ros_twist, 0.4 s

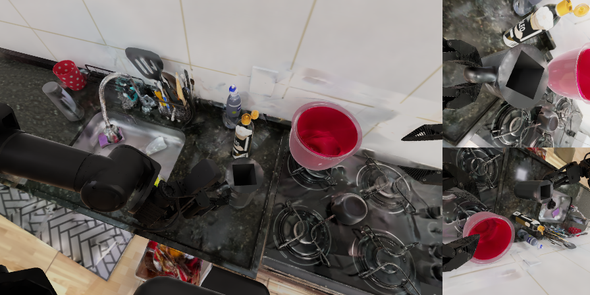R 494 -301 367, 20 65 -73, 96 3 28, 59. L 344 60 166, 47 -43 -77, -67 -74 0, 24. Camera 163 8 815, 44 14 -89, 31 -95 0

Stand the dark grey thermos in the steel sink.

right_twist: {linear: {x: 0.000, y: 0.000, z: 0.000}, angular: {x: 0.00, y: 0.00, z: 0.00}}
right_gripper: {position: 0.060}
left_twist: {linear: {x: -0.003, y: 0.030, z: 0.002}, angular: {x: 0.00, y: 0.00, z: 0.00}}
left_gripper: {position: 0.000}
